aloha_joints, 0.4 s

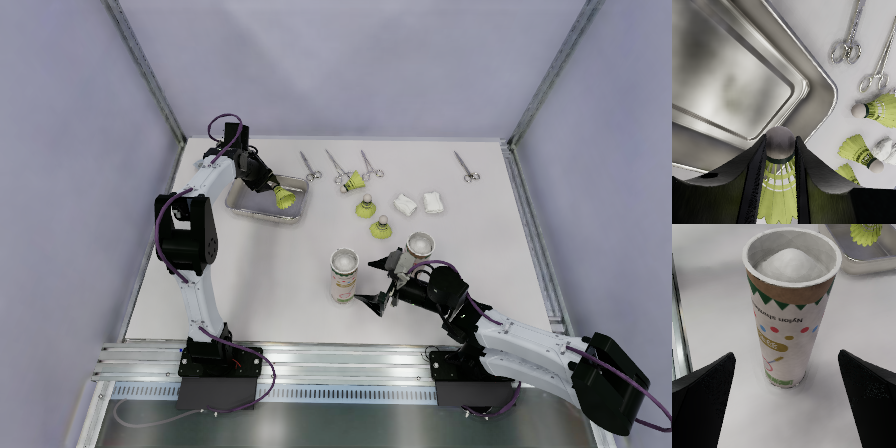R joints 48 49 10 33 -18 -4, 166 -45 150, 40 91 -12, 92 -39 3, 84. L joints -4 117 93 -34 11 -45, 488 220 103, 50 -23 -83, 48 -72 49, 20. Camera -171 16 963, 52 1 -86, 1 -100 -1
[-0.069, 2.043, 1.624, -0.592, 0.196, -0.784, 0.24, 0.840, 0.860, 0.172, 0.569, -0.311, -0.077, 1.00]

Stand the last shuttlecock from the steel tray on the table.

[-0.200, 1.813, 1.344, -0.207, 0.133, -0.577, 0.24, 0.840, 0.860, 0.172, 0.569, -0.311, -0.077, 1.00]
